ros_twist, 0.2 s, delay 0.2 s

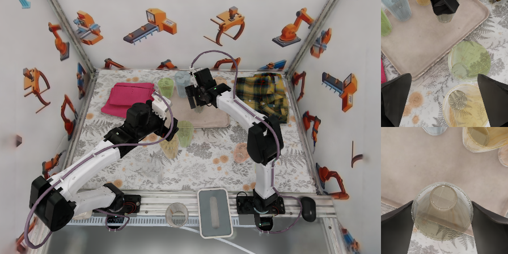R 450 -44 131, 59 26 -76, 40 -91 0, 73. L 293 88 202, 68 -57 -46, -64 -77 1, 95. Camera -137 -6 946, 48 0 -88, 1 -100 0

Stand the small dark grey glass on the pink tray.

right_twist: {linear: {x: 0.077, y: 0.047, z: -0.015}, angular: {x: 0.01, y: -0.03, z: -0.07}}
right_gripper: {position: 0.032}
left_twist: {linear: {x: -0.093, y: 0.013, z: -0.020}, angular: {x: 0.01, y: 0.01, z: -0.08}}
left_gripper: {position: 0.095}
